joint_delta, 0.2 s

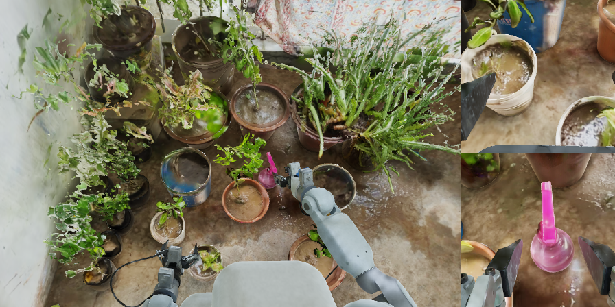R joints -50 58 0 89 47 -37 10, 584 -167 209, 67 27 -69, 26 -96 -12, 56. L joints 114 -74 -30 -122 -12 15 -2, 306 215 232, 81 -11 -58, -13 -99 2, 101. Camera 33 55 1463, 45 -2 -89, -2 -100 1

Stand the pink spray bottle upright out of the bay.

R539516460434502533489499
